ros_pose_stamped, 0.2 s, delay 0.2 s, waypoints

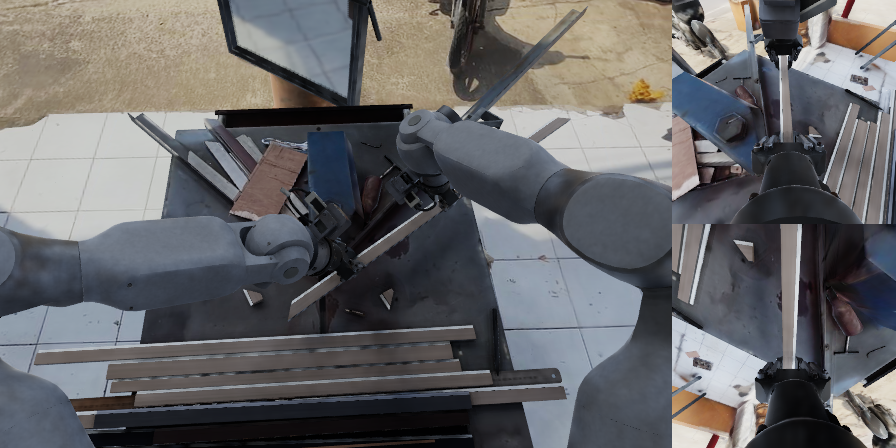R 634 -203 64, 21 -28 -94, 79 61 0, 28. L 493 -22 66, 32 -44 -84, -80 -60 1, 29. Camera 119 18 875, 49 1 -87, 2 -100 0
right_pose: {position: {x: 0.6342, y: -0.2027, z: 0.0638}, orientation: {x: 0.433, y: 0.884, z: -0.079, w: 0.157}}
right_gripper: {position: 0.0285}
left_pose: {position: {x: 0.4930, y: -0.0219, z: 0.0661}, orientation: {x: 0.857, y: -0.430, z: 0.252, w: 0.131}}
left_gripper: {position: 0.0285}

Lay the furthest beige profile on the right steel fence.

right_pose: {position: {x: 0.6625, y: -0.2165, z: 0.0653}, orientation: {x: 0.415, y: 0.886, z: -0.087, w: 0.187}}
right_gripper: {position: 0.0216}
left_pose: {position: {x: 0.5181, y: -0.0407, z: 0.0677}, orientation: {x: 0.866, y: -0.412, z: 0.255, w: 0.124}}
left_gripper: {position: 0.0208}
